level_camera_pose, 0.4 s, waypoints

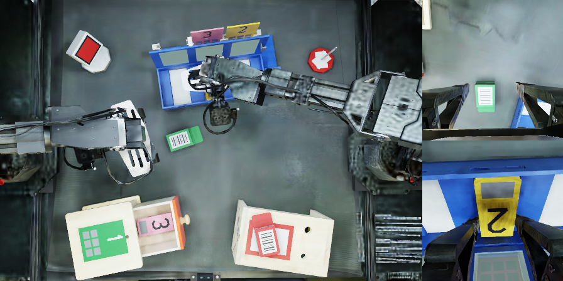R 19 824 202, -3 99 17, -99 -1 -14, 44. L -133 750 36, 0 100 0, -31 0 95, 63. Camera 853, 2 100 5, 100 -2 0
R505706301497599517401499486044 L467687259500600500469500595063

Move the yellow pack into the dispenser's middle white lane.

R505706295498599516401500485038 L467687259499600499470501595063
